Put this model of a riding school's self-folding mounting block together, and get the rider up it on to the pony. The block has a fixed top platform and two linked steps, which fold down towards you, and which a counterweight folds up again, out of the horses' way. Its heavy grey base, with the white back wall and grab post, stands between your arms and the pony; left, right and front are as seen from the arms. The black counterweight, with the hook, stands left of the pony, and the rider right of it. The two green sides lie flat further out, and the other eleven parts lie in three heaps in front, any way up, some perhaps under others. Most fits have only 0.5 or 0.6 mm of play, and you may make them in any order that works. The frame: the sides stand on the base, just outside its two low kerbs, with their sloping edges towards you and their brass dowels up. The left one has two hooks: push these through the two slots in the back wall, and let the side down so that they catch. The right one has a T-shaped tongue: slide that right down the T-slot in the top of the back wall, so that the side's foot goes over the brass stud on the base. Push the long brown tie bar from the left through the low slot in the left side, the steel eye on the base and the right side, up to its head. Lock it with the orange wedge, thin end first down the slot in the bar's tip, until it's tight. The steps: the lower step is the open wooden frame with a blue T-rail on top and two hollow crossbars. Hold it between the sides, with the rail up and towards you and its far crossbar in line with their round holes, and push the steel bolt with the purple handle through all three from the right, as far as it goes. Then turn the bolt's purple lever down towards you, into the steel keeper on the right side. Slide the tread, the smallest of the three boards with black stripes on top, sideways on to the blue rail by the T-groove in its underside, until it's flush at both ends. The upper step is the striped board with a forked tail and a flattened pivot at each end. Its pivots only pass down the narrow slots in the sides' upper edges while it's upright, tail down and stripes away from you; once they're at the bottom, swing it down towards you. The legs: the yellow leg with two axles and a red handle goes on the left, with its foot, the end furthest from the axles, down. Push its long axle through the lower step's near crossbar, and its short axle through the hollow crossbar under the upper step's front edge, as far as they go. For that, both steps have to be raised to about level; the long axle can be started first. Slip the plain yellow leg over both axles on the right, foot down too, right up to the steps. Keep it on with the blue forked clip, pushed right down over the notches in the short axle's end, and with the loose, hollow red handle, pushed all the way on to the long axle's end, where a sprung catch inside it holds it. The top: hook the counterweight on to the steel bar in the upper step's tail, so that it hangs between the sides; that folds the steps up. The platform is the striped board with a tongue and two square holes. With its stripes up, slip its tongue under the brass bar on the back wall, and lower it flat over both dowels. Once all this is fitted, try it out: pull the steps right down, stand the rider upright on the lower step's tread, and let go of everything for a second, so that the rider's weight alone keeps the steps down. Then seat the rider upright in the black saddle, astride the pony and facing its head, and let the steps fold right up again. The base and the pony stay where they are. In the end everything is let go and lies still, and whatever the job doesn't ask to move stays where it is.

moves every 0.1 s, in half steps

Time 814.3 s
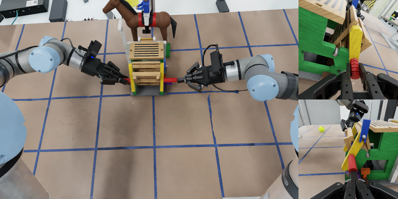C565 R523670349406535503503500600000 L473669349586545477498458409020

R495500498
R495500498
R496500500
R497500499
R497500499
R497498499
R496498498
R497498499
R497498499
R497498499
R509496500498498501540 L502500499500500500530
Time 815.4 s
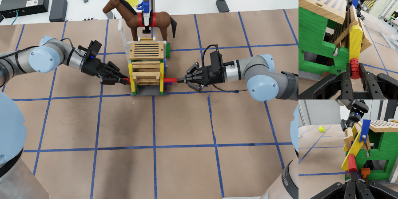C565 R523670349406535503503500600000 L473669349586545477498458409020

R520492498498498501540 L502500499500500500530
R530488499500500500540 L502500499500500500530
R532488500500500500540 L502500499500500500530
R539484503502500499540 L496496500500500500523
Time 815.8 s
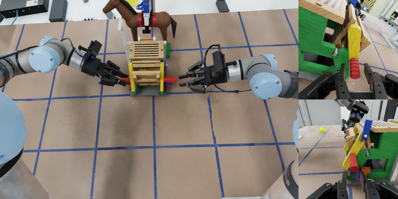C565 R525669348406534502502501600035 L473669349586545477498458409046

R540484502502500499529 L490494503500500500509
R545482502502500499519 L484490504
R545482502502500499518 L481488506
R545482502500500500505 L479488507
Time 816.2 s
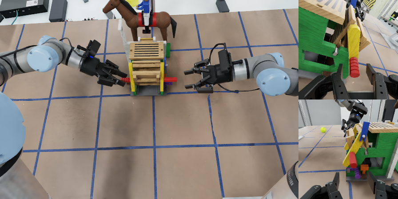C565 R530667348406534502502500600059 L472668349586545477498458409050

R540484502 L479488507
R533486502 L479488507
R526488501 L476488507
R522490502 L476488507
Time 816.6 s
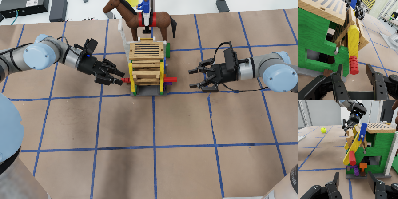C565 R534666348406534502502501600059 L469667350586545477498458409050

R519492501 L476488507
R517492502 L477488508
R515494503 L479488507
R514494504 L481488506
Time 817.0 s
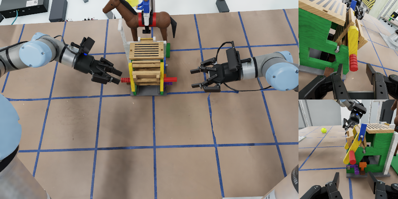C565 R536666348406534502502501600059 L467665351586545477498458409050

R513494502 L482490505
R511494503 L484490504
R511494503 L485492506
R510494501 L487492505
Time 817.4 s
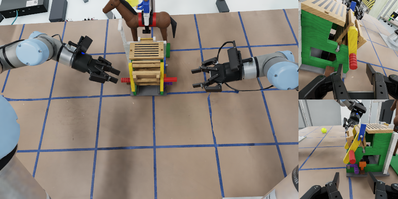C565 R537665348406534502502501600059 L465664351586545477498458409050

R508494502 L489494504
R506496503 L490494503
R505496502 L490496503
R504496502 L490496503
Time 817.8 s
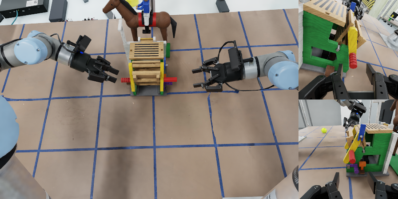C565 R537665348406534502502501600059 L464664351586545477498458409050

R504496502 L490494503
R504496502 L490494503
R504496502 L490494503
R504496502 L490494503
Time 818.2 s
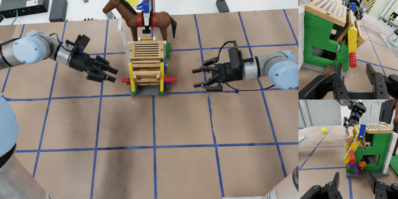C565 R537665348406534502502501600059 L463663352586545477498458409050

R504498502 L490496503
L491496505
L491496505
L491494505
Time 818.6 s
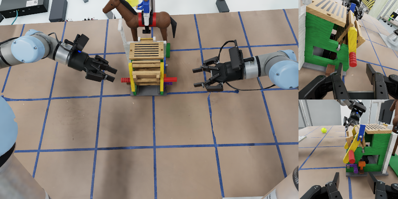C565 R538665348406534502502500600059 L462663352586545477498458409050

L492496502
L494498501
L496498500
hold
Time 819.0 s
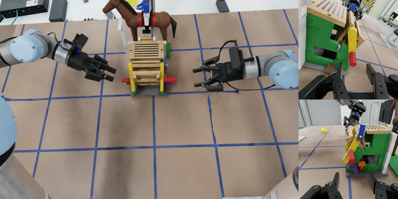C565 R538665348406534502502500600059 L462663352586545477498458409050

hold
hold
hold
hold
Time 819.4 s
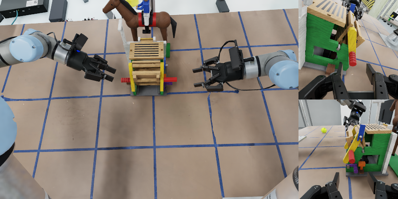C565 R538665348406534502502500600059 L461662352586545477497458409050

hold
hold
hold
hold
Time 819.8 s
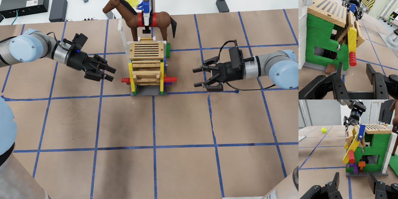C565 R538665348406534502502500600059 L461662352586545477497458409050

hold
hold
hold
hold
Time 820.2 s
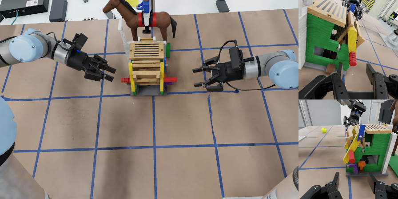C565 R538665348406534502502500600059 L461662352586545477497458409050

done
